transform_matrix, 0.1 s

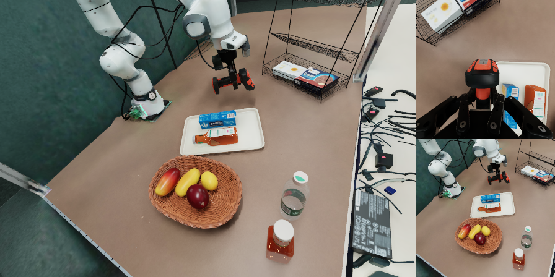R 483 146 155, 9 8 -99, 48 -88 -3, 33. Camera 824 -544 635, -46 51 -73, 86 46 -21
matrix: 0.872 0.481 0.091 0.483 0.474 -0.876 0.085 0.146 0.121 -0.030 -0.992 0.155; gripper: 0.033

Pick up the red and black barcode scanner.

matrix: 0.874 0.473 0.112 0.489 0.468 -0.881 0.066 0.182 0.129 -0.005 -0.992 0.151; gripper: 0.000
